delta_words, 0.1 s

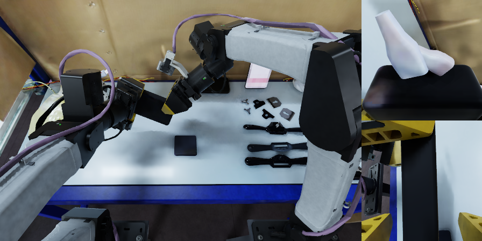R -32 430 326, -75 59 -29, 9 53 84, 64. L -119 425 335, 33 55 76, 35 -82 44, 66. Camera 562, 0 84 54, 100 0 0

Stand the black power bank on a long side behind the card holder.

R left 12 up 8 away 2 tipaway 3 cw 1 tipleft 1 close 1 L right 0 tipaway 0 close 15
